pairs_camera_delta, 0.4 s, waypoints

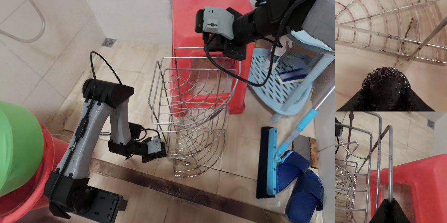R 107 -167 466, -52 4 85, 7 -99 9, 6. L -29 193 838, 76 28 59, 9 86 -51, 34. Camera 885, -12 -49 -87

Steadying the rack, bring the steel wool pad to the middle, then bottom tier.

R: position x=+0 y=+0 z=+0 rotation rx=-0.1 ry=+0.0 rz=+0.0 grip=-6 | L: position x=-12 y=-7 z=-11 rotation rx=-0.2 ry=-2.2 rz=-0.2 grip=-7
